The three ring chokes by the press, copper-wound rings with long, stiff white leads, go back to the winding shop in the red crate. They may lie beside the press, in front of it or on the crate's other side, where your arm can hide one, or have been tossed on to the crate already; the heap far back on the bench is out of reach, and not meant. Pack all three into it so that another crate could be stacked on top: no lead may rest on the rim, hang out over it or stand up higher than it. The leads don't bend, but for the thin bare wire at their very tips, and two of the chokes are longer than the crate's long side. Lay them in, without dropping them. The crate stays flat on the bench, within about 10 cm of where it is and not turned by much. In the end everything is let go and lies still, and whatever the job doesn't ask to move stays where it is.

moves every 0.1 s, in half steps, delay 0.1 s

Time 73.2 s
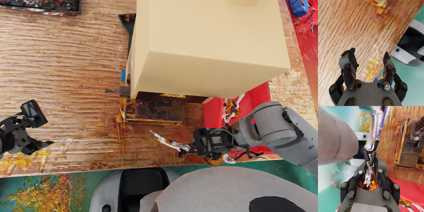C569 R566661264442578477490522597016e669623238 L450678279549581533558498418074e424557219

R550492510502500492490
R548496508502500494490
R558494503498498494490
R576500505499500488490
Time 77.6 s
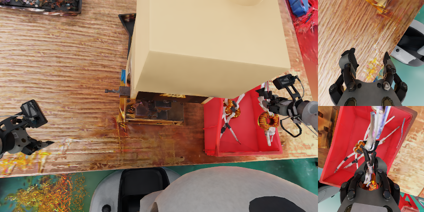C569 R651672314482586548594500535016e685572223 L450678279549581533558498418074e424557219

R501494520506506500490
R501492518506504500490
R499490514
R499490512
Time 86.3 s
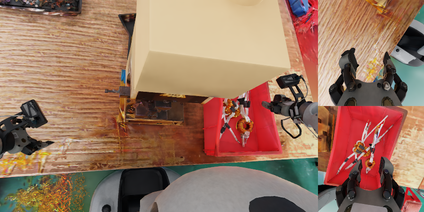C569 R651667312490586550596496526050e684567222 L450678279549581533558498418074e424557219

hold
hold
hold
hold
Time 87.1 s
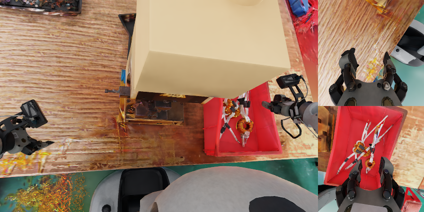C569 R652667312490586550596496526050e684567222 L450678279549581533558498418074e424557219

done
